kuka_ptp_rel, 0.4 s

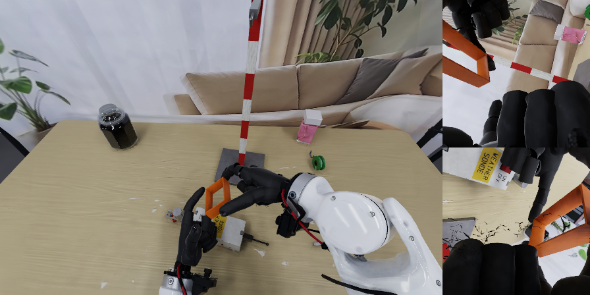R joints -94 -73 78 -121 -38 12 49, 379 -29 209, -17 91 -37, -93 -3 36, 77, tips -21 -91 213, -4 -196 208, -4 -128 129, 4 -129 100, 23 -132 101. L joints 104 -81 -57 -81 -16 -42 15, 365 12 168, 30 -56 77, 94 2 -35, 91, tips -61 95 196, -45 221 195, -21 139 96, -6 135 87, 10 128 81. Camera 161 -12 621, 68 1 -74, 0 -100 -1

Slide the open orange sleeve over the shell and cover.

R: GRIP(33.7)
L: PTP_REL {A1 0.31, A2 -0.12, A3 -0.77, A4 0.35, A5 -0.32, A6 -0.33, A7 -1.12}
L: GRIP(94.0)
